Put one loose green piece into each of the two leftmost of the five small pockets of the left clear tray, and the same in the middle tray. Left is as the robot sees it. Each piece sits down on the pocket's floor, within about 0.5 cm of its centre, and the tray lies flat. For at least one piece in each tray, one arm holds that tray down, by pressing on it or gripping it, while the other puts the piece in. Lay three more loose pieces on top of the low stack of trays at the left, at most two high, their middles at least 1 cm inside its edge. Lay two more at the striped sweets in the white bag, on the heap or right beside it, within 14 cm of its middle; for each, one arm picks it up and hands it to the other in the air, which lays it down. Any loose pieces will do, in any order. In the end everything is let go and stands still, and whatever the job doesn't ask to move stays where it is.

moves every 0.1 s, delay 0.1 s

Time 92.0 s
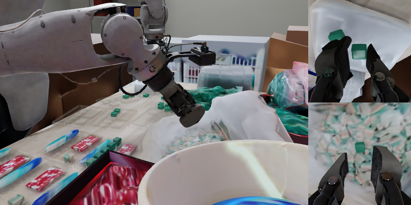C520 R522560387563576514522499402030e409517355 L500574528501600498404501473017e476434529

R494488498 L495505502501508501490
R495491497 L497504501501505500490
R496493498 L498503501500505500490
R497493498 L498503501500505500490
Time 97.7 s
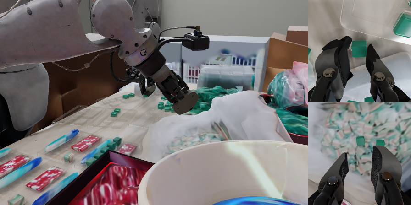C520 R519553387563576514522499402030e407516352 L492589510500600499414501551017e484445510

L499500500500500500484
L499500500500500500484
L499492500
L500484500
L501474507
L500467515
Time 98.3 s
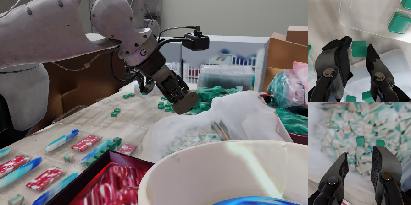C520 R519553387563576514522499402030e407516352 L491583510499600498414500551017e483440511

L498475522
L498485524
L497492523
L498494520
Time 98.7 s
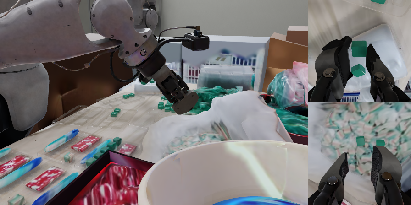C520 R519553387563576514522499402030e407516352 L489577518499600498414500551017e480433514

L499497516
L499498513
L499498511
L500499509
